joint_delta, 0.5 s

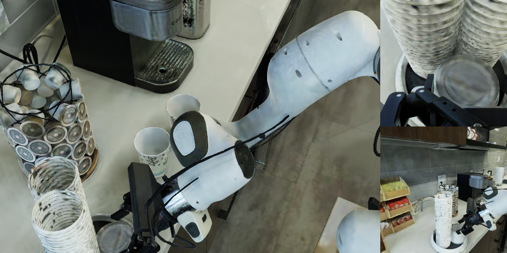R joints 105 -33 -97 -134 -149 182 -79, 515 199 97, 58 49 -65, 65 -76 1, 88. Camera 155 507 996, 32 -55 -77, -86 -50 0

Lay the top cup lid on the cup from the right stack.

R517482483504505487488501
